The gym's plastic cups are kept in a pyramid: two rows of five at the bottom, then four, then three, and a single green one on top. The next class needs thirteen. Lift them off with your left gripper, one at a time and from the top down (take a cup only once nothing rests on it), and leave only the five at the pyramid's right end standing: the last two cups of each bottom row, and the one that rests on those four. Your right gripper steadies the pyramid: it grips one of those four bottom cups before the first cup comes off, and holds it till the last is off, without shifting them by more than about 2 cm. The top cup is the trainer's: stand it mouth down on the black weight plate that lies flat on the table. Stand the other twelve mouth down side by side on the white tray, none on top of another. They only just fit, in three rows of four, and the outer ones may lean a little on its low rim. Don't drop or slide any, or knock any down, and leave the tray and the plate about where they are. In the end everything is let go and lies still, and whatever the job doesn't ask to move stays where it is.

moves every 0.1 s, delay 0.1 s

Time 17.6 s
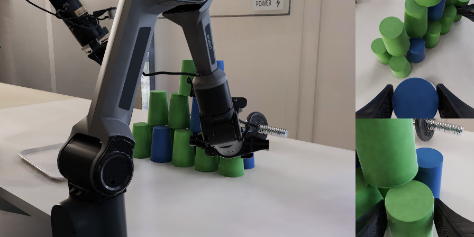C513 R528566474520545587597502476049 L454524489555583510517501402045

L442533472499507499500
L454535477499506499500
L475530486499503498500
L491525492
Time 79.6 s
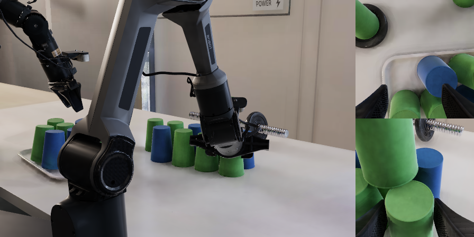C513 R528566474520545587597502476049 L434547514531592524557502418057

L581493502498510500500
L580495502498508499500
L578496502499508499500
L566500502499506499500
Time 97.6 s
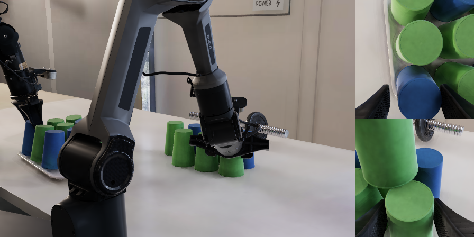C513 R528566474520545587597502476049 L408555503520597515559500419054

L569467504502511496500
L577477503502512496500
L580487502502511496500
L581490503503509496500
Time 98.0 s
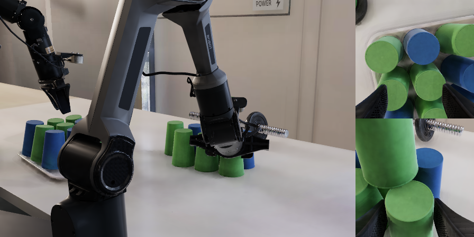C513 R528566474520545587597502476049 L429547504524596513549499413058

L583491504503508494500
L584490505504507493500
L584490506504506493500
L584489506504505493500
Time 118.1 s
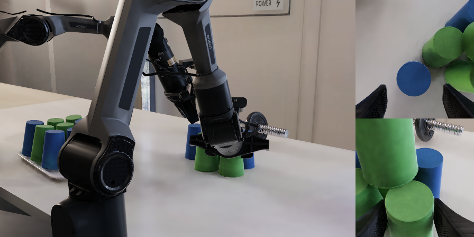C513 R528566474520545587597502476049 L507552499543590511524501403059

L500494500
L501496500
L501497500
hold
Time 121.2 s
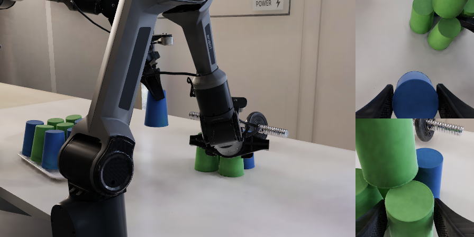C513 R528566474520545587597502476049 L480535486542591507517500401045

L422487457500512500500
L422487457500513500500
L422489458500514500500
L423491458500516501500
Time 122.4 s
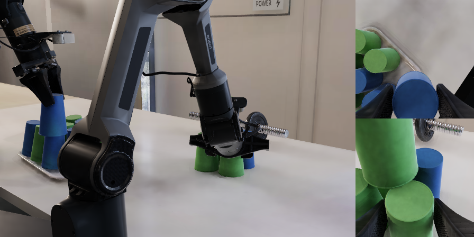C513 R528566474520545587597502476049 L433535461541591495490499401045

L498501502
L498501501
L498501501
hold
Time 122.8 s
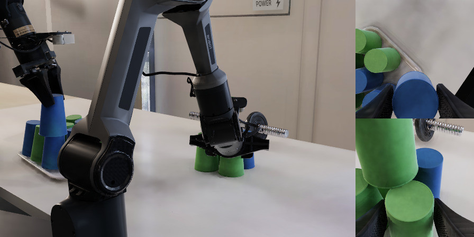C513 R528566474520545587597502476049 L433535461541591495490499401045

hold
hold
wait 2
L501508501
L503517503
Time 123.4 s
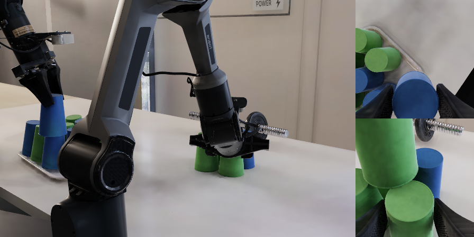C513 R528566474520545587597502476049 L433535461541591495490500401045

L506532505
L508544507501500500500
L509546508
L508541508
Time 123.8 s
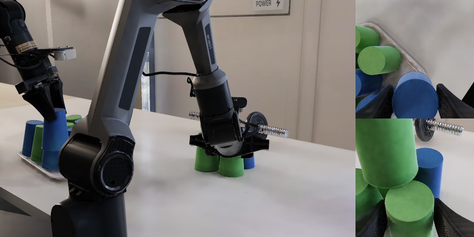C513 R528566474520545587597502476049 L434545462541591495490500401045

L508531507
L507525506
L505519505
L504516504
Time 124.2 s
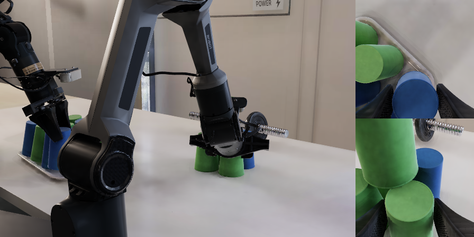C513 R528566474520545587597502476049 L436555464542591496489501401045

L502511503
L501507502
L500504502
L500504502
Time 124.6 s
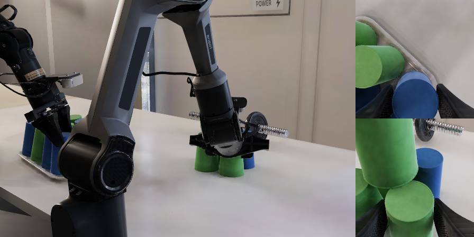C513 R528566474520545587597502476049 L436557464542590496489501401045

L500504502
L500504502
L500503502
L500502501
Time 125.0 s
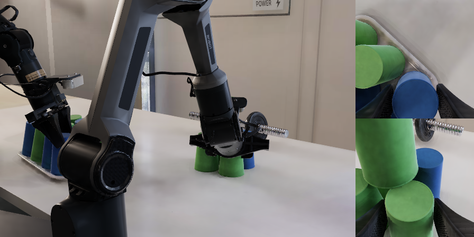C513 R528566474520545587597502476049 L436558465542591496489501401045

hold
hold
hold
R500500500500500500514 L500501500500500500514
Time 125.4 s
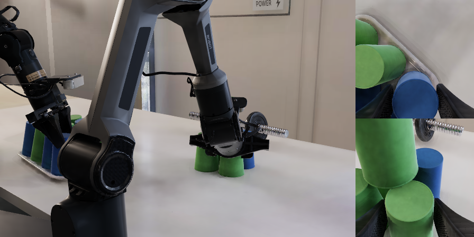C513 R528566474520545587597502476049 L436558465542591496489500401045

R500500501500500500508 L500501500500500500508
R499498497 L499490499
R498496493 L499479499
R496492484 L498458499500500497500
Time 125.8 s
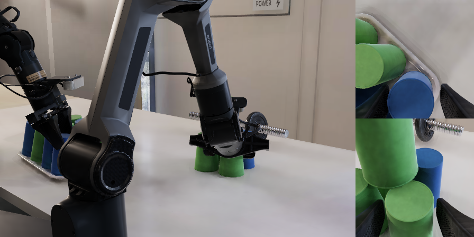C513 R528566473520545587597502476057 L436557465541591496490501401054

R494488477 L499441500499500495500
R493486474 L497436500499500492516
R492485474 L493439501499500492516
R493486479 L492453502499500494509
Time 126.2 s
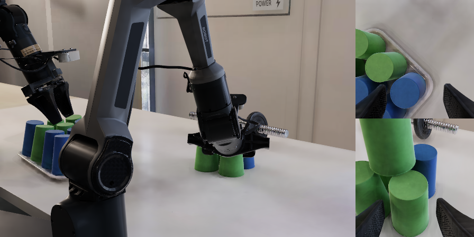C513 R527564466521546586597501476057 L436542465546589495490500401065

R494488484 L493463502500500496500
R496491491 L495477502
R497493496 L497486501
R498495499 L499491501
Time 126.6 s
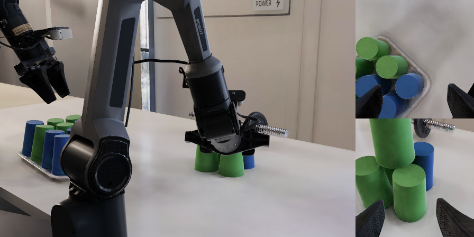C513 R526561461521546586597501476057 L434533465549587495490500401069

R498495500 L500491501
R498495500 L500491501
R498496500 L500491501
R499496500 L500493501
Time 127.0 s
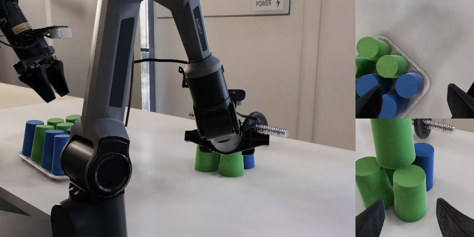C513 R526561461521546587597501476057 L434532465549587495490500401069

R499498500 L500496501
hold
hold
hold
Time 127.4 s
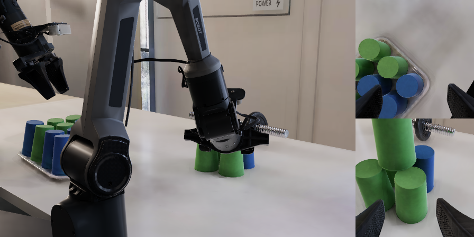C513 R525560461520545587597502476057 L433531465550586495490500401069

hold
hold
hold
hold
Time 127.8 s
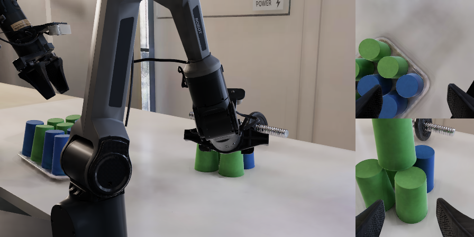C513 R525560461520545587597502476057 L433531465550586495490500401069

hold
hold
hold
hold
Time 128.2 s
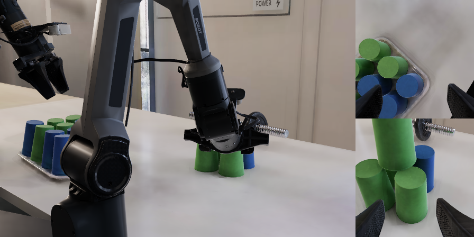C513 R525560461520545587597502476057 L433531465550586495490500401069

hold
hold
hold
hold
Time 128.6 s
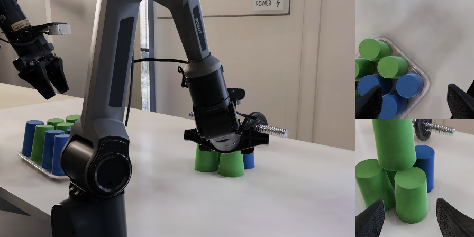C513 R525560461520545587597502476057 L433531465550586495490500401069

done
